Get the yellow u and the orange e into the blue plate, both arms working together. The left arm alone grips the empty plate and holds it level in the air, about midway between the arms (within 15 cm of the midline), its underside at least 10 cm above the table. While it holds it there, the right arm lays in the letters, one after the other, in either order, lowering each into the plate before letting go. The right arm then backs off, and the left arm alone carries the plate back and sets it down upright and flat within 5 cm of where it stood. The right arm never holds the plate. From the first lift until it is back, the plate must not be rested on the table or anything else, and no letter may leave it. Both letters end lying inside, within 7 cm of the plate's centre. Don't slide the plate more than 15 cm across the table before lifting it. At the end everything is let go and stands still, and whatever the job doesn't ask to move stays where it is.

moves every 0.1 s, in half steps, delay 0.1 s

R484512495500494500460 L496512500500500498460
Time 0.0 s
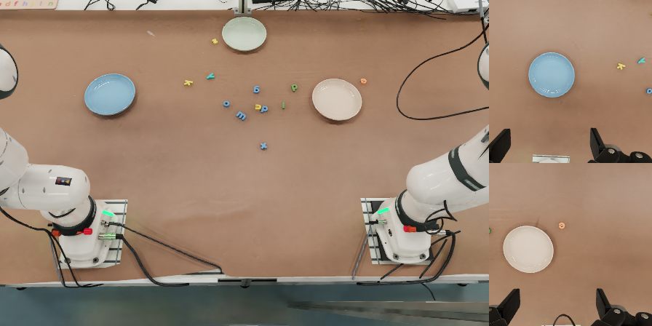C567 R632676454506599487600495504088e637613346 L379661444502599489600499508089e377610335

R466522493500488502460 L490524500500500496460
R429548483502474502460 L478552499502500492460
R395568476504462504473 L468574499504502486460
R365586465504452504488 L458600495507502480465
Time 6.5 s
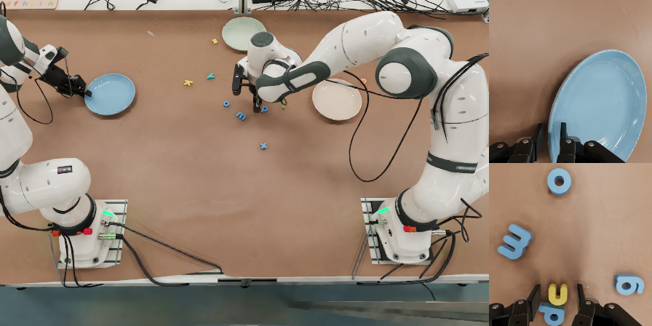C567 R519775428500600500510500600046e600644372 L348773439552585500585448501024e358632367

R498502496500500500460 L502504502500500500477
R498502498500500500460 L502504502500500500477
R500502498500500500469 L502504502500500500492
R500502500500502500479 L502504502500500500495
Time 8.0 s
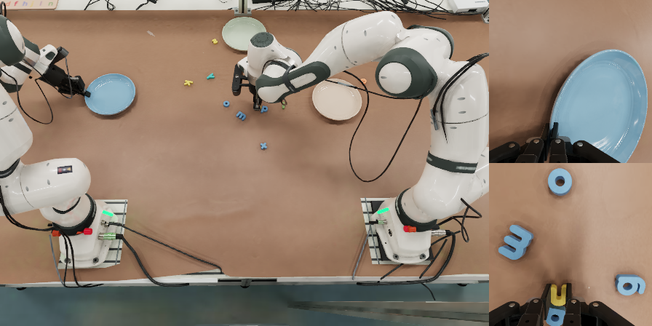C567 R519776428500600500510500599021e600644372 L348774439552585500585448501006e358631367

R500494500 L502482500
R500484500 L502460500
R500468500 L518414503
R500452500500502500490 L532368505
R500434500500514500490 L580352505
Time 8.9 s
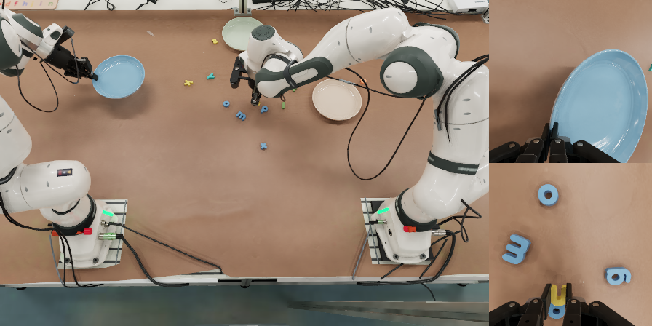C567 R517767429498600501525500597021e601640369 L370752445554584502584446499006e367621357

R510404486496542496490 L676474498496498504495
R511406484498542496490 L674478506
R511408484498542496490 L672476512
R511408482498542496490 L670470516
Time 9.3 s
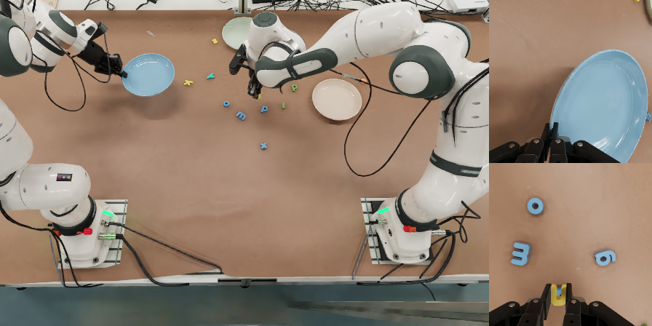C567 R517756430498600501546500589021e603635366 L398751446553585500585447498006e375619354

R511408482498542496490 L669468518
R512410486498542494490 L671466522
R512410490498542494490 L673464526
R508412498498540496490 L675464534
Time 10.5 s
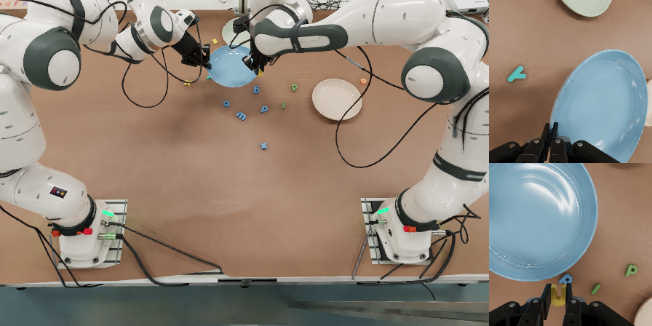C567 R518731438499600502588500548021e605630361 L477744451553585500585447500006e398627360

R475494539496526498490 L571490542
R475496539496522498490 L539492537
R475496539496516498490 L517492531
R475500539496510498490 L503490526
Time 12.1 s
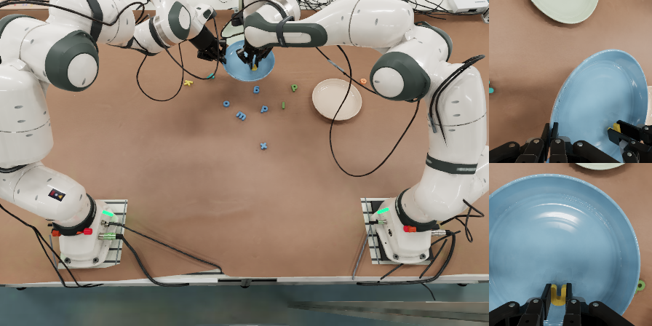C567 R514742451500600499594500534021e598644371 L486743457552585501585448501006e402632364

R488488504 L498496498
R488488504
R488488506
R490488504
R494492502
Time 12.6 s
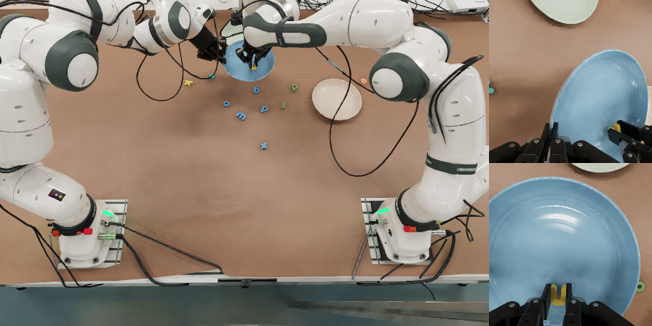C567 R513741452500600501594500534021e597645370 L486743457552585501585448501006e402632364

hold
R504500496
R504502496
R504500496
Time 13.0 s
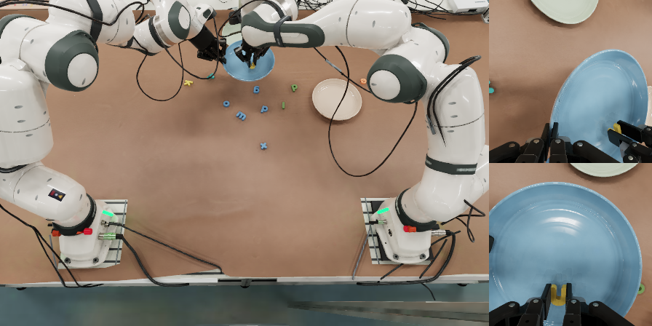C567 R512741452500600501594500535021e596645370 L486743457552585501585448501006e402632364

R502500498
hold
hold
hold
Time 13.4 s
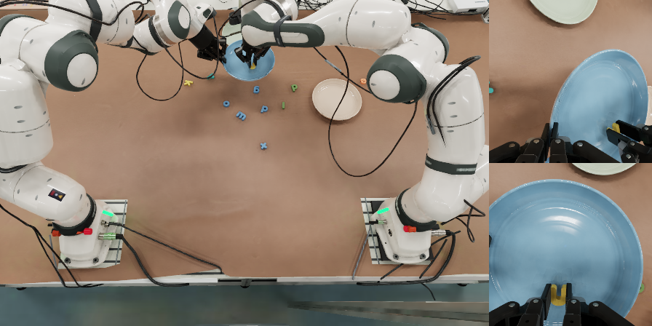C567 R513741452500600500594500535021e596645370 L486743457552585501585448501006e402632364

hold
R500498500500502500525
R500498500500502500525
R500496500500502500525
R500494498500500500518
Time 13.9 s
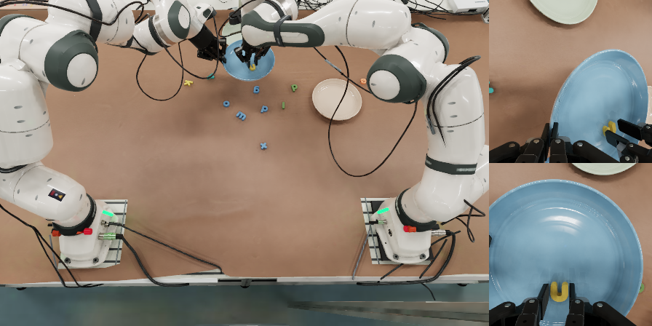C567 R513741452500600500594500535040e596645370 L486743457552585501585448501006e402632364

R502476498500500500506
R504458498
R542438505
R578424509
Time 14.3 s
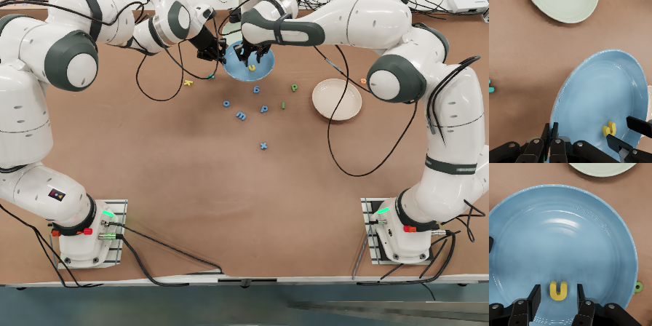C567 R513738453500600500594500535046e598644370 L486743457552585500585448501006e402632364

R628436514500502500500
R668456514
R692480509498508498500
R698498505500514500500
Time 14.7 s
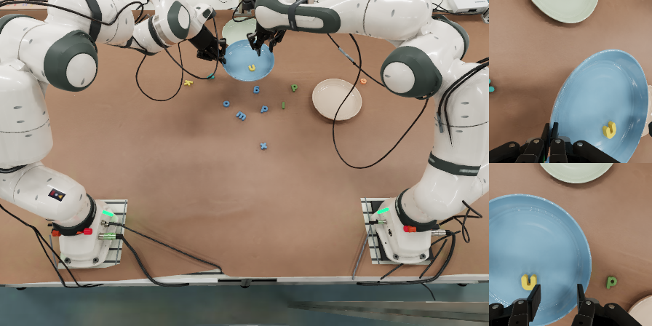C567 R531730459501600499594500534046e605637369 L486743456552585500585448501006e402631364

R692518499502516500500
R684532490504518502500
R677548482504518502500
R673558478504518502500
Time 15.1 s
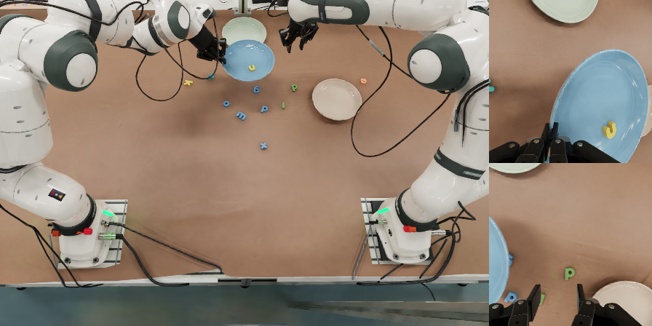C567 R558734462501600498597500525046e616629366 L486743456552585500585448501006e402631364

R669564476504518500500
R667564478504518500500
R665564480504518502500
R663562480504518502500
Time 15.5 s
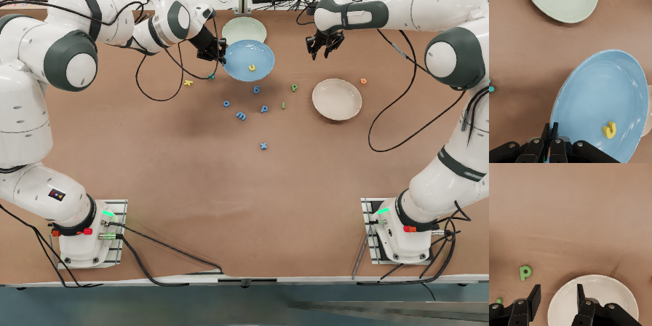C567 R584745463501600498599499515046e623626365 L486743456552585500585448501006e402631364

R663560482506518502500
R661560482506518502500
R655556481506516502500
R647554483506516502500
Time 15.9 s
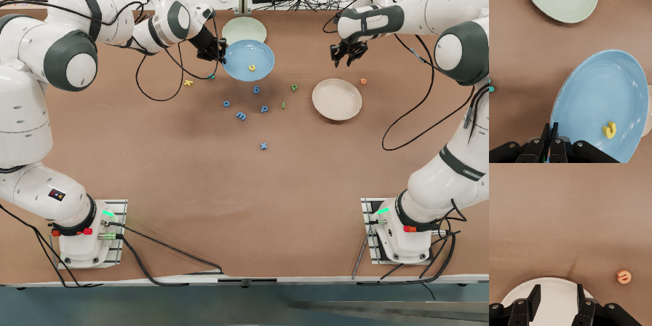C567 R609756463501600498600499505046e630625366 L486743456552585500585448501006e402631364

R625548486504510502500
R606544490504506502500
R576538493
R554532496
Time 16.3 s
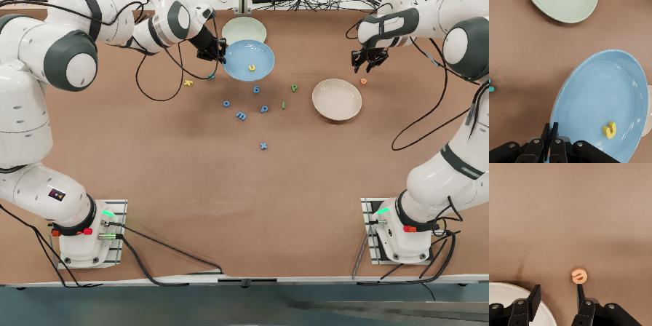C567 R628762462500600497600500500046e634626368 L486743456552585500585448501006e402631364

R526522495
R508514494
R498508494
R496504494
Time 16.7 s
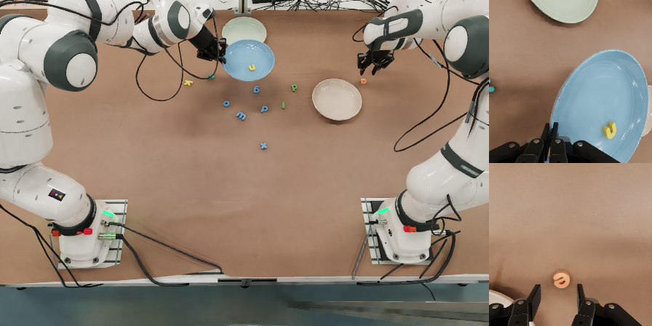C567 R632765462500600498600500500046e636627369 L486743456552585501585448501006e402631364

R496504492
R496500492
R496498494
R498494496
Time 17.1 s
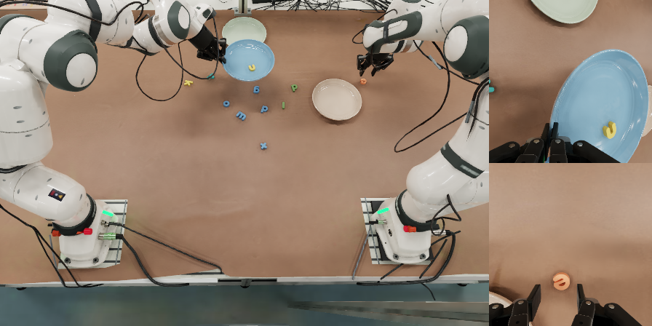C567 R632766462500600499600500501046e636627369 L486743457552585501585448501006e402631364

R498492498
R500492498
R500492496
R500494496
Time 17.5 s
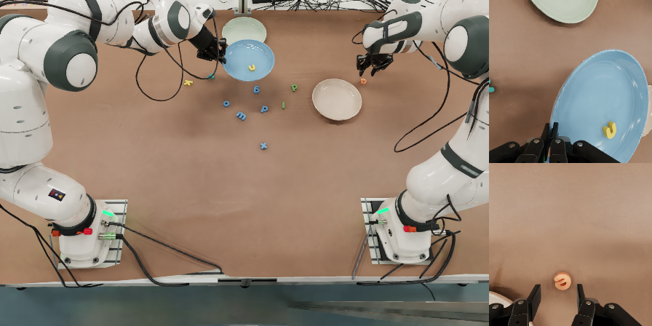C567 R631766462500600500600500501046e636627369 L486743456552585501585448501006e402631364

R500496496
hold
hold
hold
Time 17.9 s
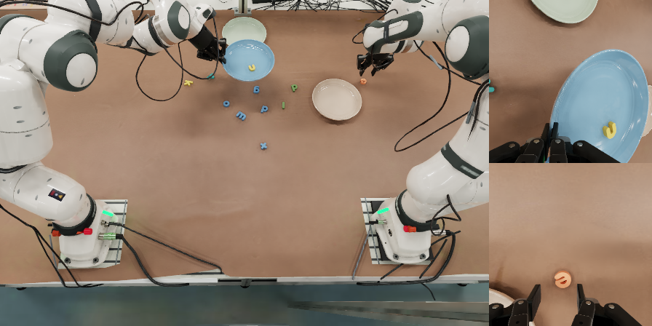C567 R631765461500600500600500501046e636626368 L486743456552585501585448501006e402631364

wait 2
R502516500
R504530498
R504544500
R504558504
R504560510
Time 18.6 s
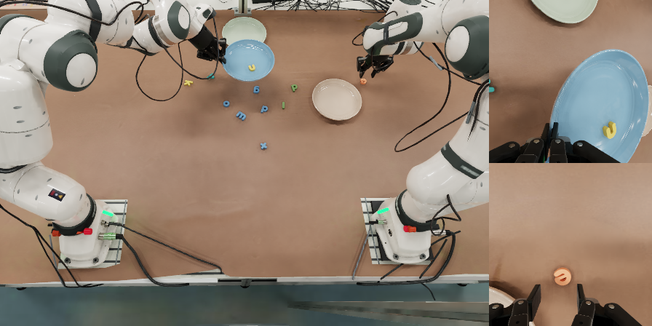C567 R631767459500600499600500501046e636627369 L486743456552585501585448501006e402631364

R504560512
R504546514
R503532516
R503522518
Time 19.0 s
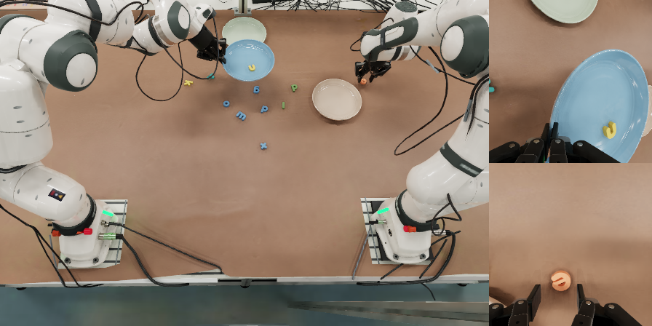C567 R632773459500600499600500501046e636629371 L486743456552585501585448501006e402631364

R503516518
R503514518
R502512514
R500510510
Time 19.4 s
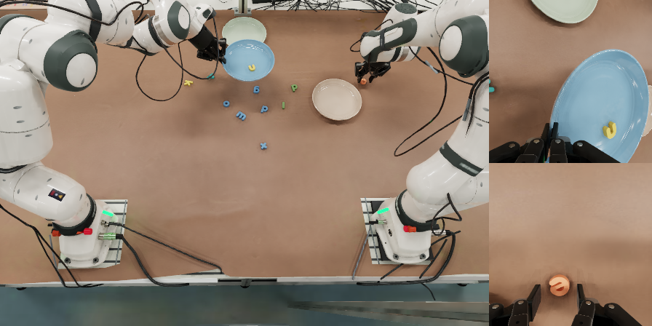C567 R632774460500600500600500501046e636630372 L486743456552585501585448501006e402631364

R498506506
hold
hold
R500496498
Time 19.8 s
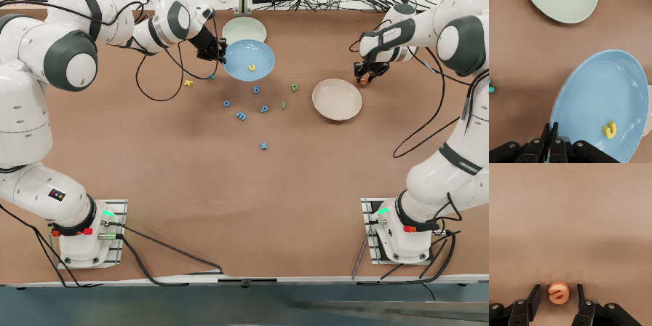C567 R632776461500600500600500501046e636631374 L486743456552585501585448501006e402631364

R500496496
R500496496
R500496496
R500496496
R500496496
R500496496
R500496496
R500498496500500500460
R500500496500500500460
R500500496500500500460
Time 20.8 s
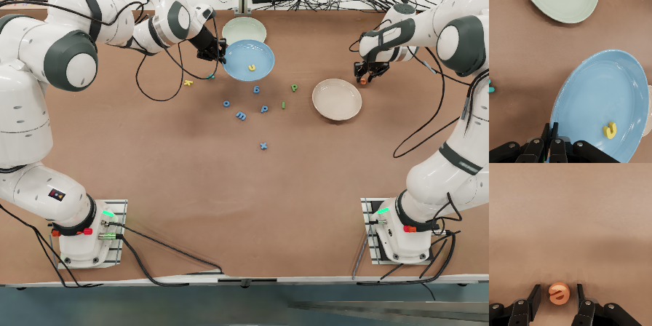C567 R632776462500600500600500501031e636631374 L486743456552585501585448501005e402631364

R500500496500500500469
R500500496500500500476
R500500496500500500476
R500500496500500500476
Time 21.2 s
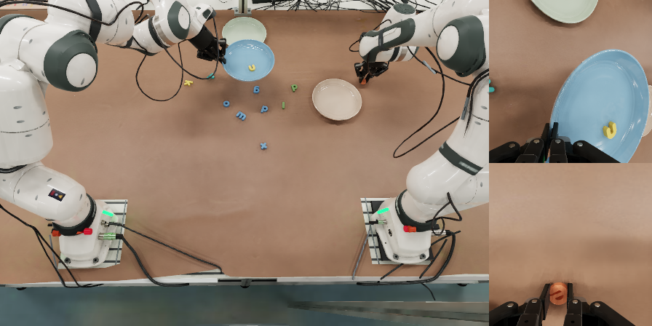C567 R632776461500600500600500501023e636631374 L486743456552585501585448501005e402631364

R500500496
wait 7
R500478500
R498458500
R470422499
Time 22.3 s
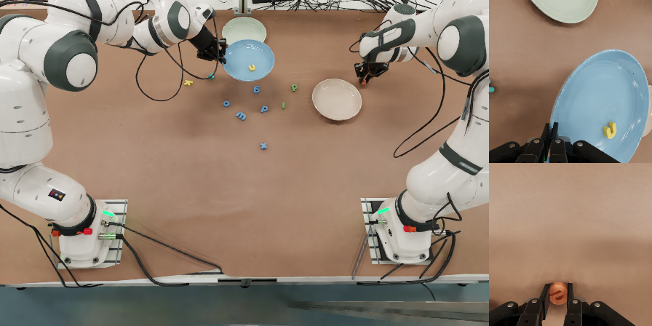C567 R632775461500600500600500501023e636630372 L486743456552585501585448501005e402631364

R442392496
R396384490
R360390487
R336408486
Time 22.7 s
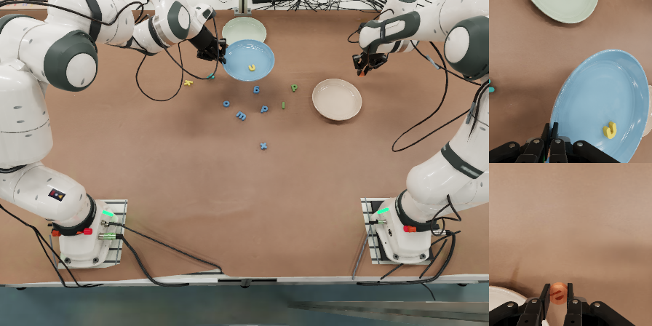C567 R620760462498600501600502502023e634625366 L486743456552585501585448501005e402631364

R330424486498502494490
R334434492496502494490
R342436500498502492490
R348434509498502492490
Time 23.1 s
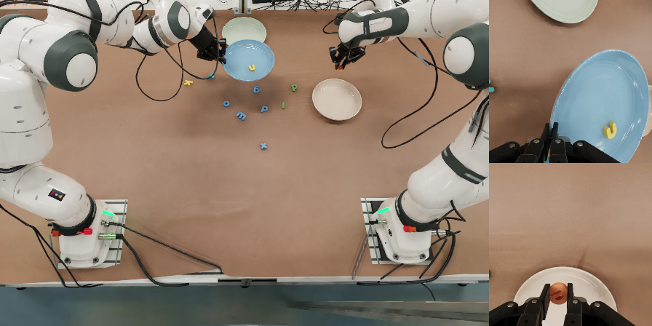C567 R592749457496600500600504502023e628621360 L486743456552585501585448501005e402631364

R347434513498504492490
R345434515498504490490
R343436517498504490490
R339450522500504490490
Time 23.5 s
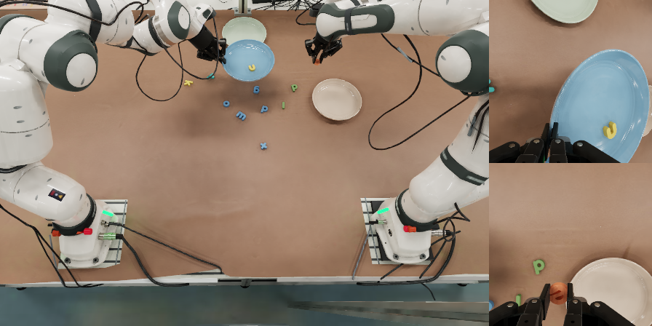C567 R568737455496600500600504502023e621622359 L486743456552585501585448501005e402631364

R337462530500504490490
R343484539500504490490
R346498543500504490490
R356512549500504490490
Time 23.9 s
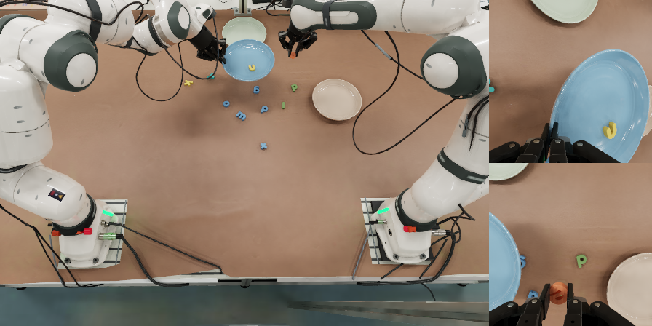C567 R544729454496600500600504503023e614627362 L486743456552585501585448501005e402631364

R364518551500504490490
R376524550500504490490
R386528548500506490490
R402540545502506490490
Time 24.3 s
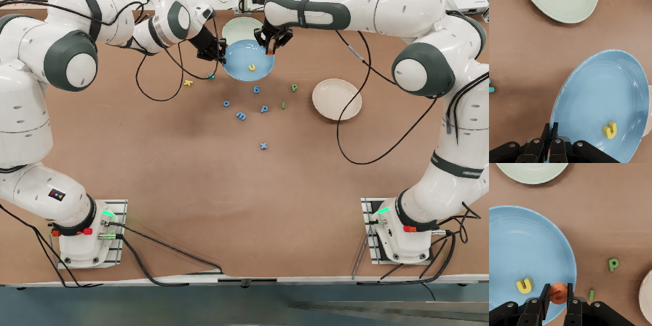C567 R524729457496600498600504503023e604637368 L486743456552585501585448501005e402631364

R417548541502506490490
R441558538504506490490
R461564533504506490490
R481562527504506490490
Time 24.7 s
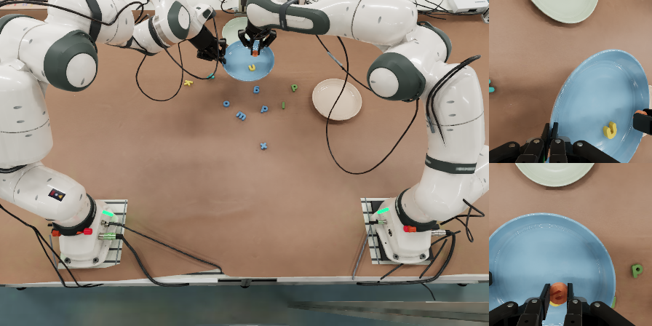C567 R513735459496600498600504503023e597647372 L486743456552585501585448501005e402631364

R493554524504506490490
R497536522506506490490
R497524520506506490490
R497516520506504490490
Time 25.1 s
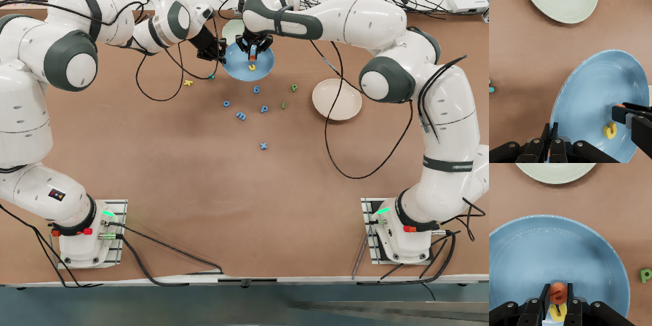C567 R513740460496600497600504503023e595652374 L486743457552585501585448501005e402631364

R497514520506504490490
R499516518506504490490
R499518516506504490490
R498516514506504492490
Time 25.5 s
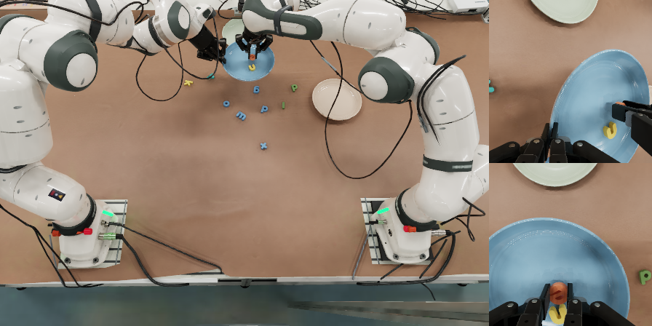C567 R513741460498600498600502502023e595653374 L486743457552585501585448501005e402631364

R496506514504504496490
R496492514
R498484514
R502484510
